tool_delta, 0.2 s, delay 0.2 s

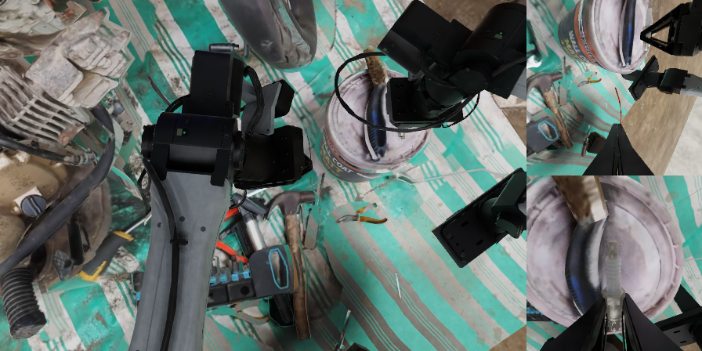R 226 617 219, -6 100 4, 100 6 3, 16. L 57 542 125, 68 73 8, 73 -68 0, 1. Camera 862, 0 98 20, 100 0 0

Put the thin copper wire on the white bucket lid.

R502500513494498500484 L500500500500500500499
